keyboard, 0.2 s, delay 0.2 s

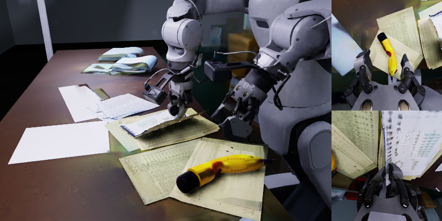R 42 353 766, -1 100 -1, -59 0 81, 8. L 125 281 548, -58 81 -9, -15 0 99, 79. Camera 433, 0 40 91, 100 0 0

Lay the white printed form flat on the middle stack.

R> d4 f19 s6 x8
